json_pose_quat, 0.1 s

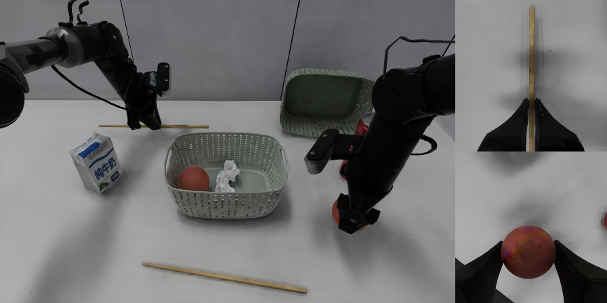R 273 -221 67, -1 -1 -100, 84 -55 -1, 59. L 531 153 42, 16 -27 -95, -99 -2 -16, 6. Camera 6 -13 446, 73 -1 -68, 0 -100 2
{"right": {"position": [0.273, -0.221, 0.067], "rotation": [0.001, 0.880, 0.475, -0.007], "gripper": 0.059}, "left": {"position": [0.531, 0.153, 0.042], "rotation": [0.039, 0.696, -0.701, 0.154], "gripper": 0.006}}

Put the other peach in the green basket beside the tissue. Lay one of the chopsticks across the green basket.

{"right": {"position": [0.274, -0.220, 0.075], "rotation": [-0.001, 0.881, 0.474, -0.002], "gripper": 0.049}, "left": {"position": [0.533, 0.155, 0.054], "rotation": [0.032, 0.697, -0.699, 0.157], "gripper": 0.000}}
